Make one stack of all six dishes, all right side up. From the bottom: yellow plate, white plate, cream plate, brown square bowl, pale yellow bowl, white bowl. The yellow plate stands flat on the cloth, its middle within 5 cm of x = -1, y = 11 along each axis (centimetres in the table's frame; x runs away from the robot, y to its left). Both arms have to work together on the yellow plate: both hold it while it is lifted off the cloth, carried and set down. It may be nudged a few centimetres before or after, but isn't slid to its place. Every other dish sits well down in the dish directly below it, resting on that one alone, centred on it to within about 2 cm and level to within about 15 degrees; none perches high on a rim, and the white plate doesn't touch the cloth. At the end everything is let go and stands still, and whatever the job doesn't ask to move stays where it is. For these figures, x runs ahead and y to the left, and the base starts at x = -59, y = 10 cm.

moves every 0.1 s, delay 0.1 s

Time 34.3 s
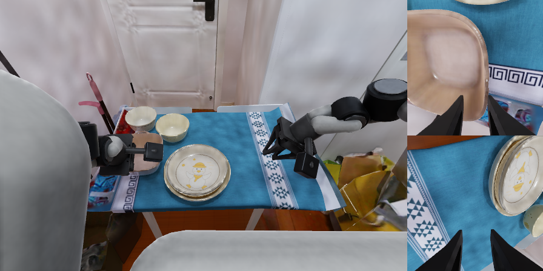C546 R541607334451587507414450512029e616539269 L446619334498594533505534406027e410523258

L505522499497498499500
L502523501
L500515502
L501508500
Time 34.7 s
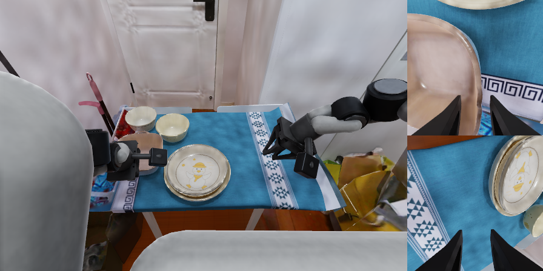C546 R541607334451587507414450512029e616539269 L447626334497595531508531405029e410527262

L500502501500500500471e503497504
L499501501500499501471e503496504
L501499501500500500483
L501499501
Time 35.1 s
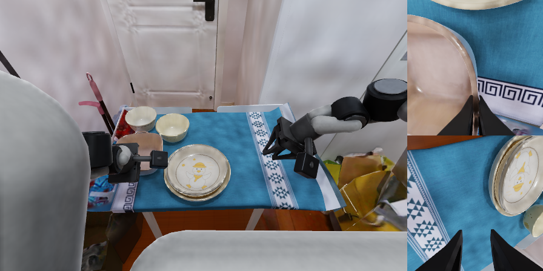C546 R541607334451587507414450512029e616539269 L447627334497595531508531405005e410528263

hold
hold
L499496500
L500492500
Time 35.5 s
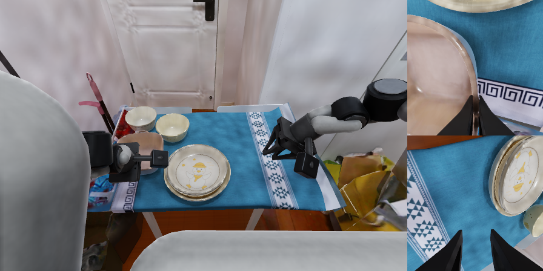C546 R541607334451587507414450512029e616539269 L447627334497595531508531405005e411527263

L499484501
L500478500
L500479501
L499484501
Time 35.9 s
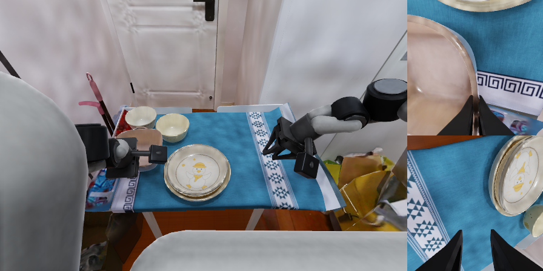C546 R541607334451587507414450512029e616539269 L447622334497595530508531405005e411524261

L499492500
L500496501
hold
hold
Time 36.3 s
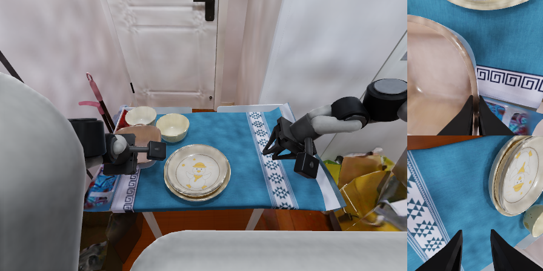C546 R541607334451587507414450512029e616539269 L447619334497595531508531405005e411522260

hold
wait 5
L502488498500503500496
L505476497500506500496
L513478496501515500496
